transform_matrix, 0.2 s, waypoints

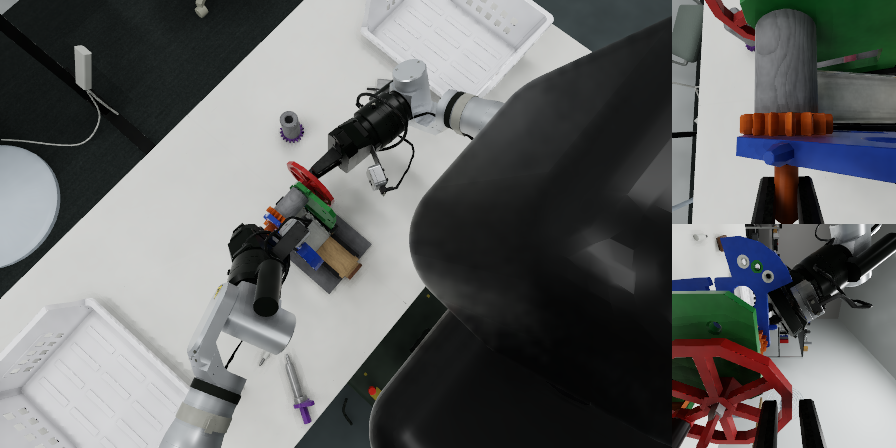R 362 -78 207, 15 99 0, -4 0 100, 18. L 364 91 153, 47 -41 -78, -86 -2 -51, 16. Camera 170 86 932, 13 -14 -98, -75 -66 0
right matrix: -0.989 -0.037 0.145 0.362 0.145 0.002 0.989 -0.078 -0.037 0.999 0.004 0.207; gripper: 0.018
left matrix: -0.196 -0.860 0.472 0.364 -0.912 -0.017 -0.410 0.091 0.360 -0.510 -0.781 0.153; gripper: 0.016

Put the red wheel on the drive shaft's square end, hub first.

right matrix: -0.988 -0.026 0.152 0.360 0.152 0.006 0.988 -0.090 -0.026 1.000 -0.002 0.208; gripper: 0.017
left matrix: -0.194 -0.862 0.468 0.364 -0.912 -0.017 -0.409 0.091 0.360 -0.506 -0.784 0.152; gripper: 0.000
